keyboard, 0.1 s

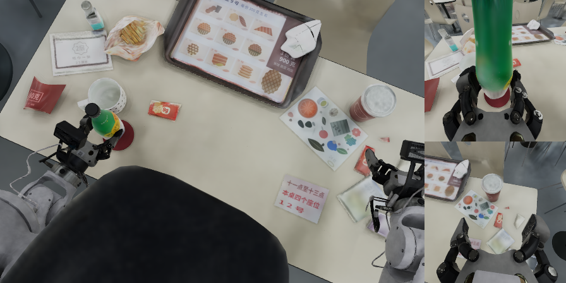R 416 827 107, 16 57 80, 98 -1 -19, 120. L -269 924 197, 51 22 83, 85 0 -52, 67. Camera 1031, 0 99 16, 100 0 0

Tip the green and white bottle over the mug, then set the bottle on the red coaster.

L> f4 q1 x40
